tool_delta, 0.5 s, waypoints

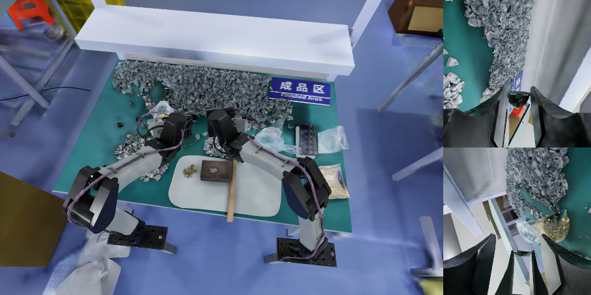R -41 754 536, -17 43 88, 5 90 -43, 55. L -122 764 528, -2 47 88, -2 -88 47, 29. Camera 929, 1 89 46, 100 -1 0

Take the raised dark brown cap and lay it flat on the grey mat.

R497498502499501500499 L480510501498496500490
